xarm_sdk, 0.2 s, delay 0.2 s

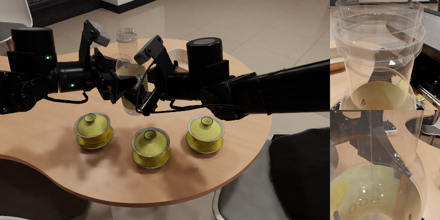R 454 56 185, 40 89 -22, 91 -41 0, 63. L 451 55 221, 43 -88 -22, -90 -44 3, 64. Camera 9 -11 510, 74 -1 -67, -3 -100 -2
right.set_servo_cartesian([454.2, 56.4, 185.4, 179.3, -77.1, 66.7])
right.set_gripper_position(614)
left.set_servo_cartesian([451.3, 55.0, 221.4, 173.1, -77.4, -57.0])
left.set_gripper_position(623)

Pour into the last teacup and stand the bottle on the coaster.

right.set_servo_cartesian([454.5, 56.4, 185.2, 180.0, -77.0, 66.0])
right.set_gripper_position(224)
left.set_servo_cartesian([451.4, 55.0, 221.6, 173.1, -77.4, -57.0])
left.set_gripper_position(850)
